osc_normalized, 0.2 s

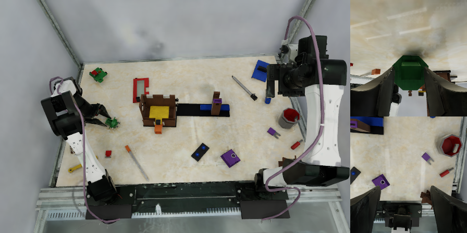R 259 -331 328, 55 0 -84, -2 -100 -1, 75. L 345 367 32, -12 -37 -92, 95 -30 0, 42. Camera -194 7 963, 51 2 -86, -2 -100 -4

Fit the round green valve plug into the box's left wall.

[0.000, 0.000, 0.000, 0.000, 0.000, 0.000, -0.65, -0.003, 0.001, -0.004, 0.000, 0.000, 0.000, 0.09]
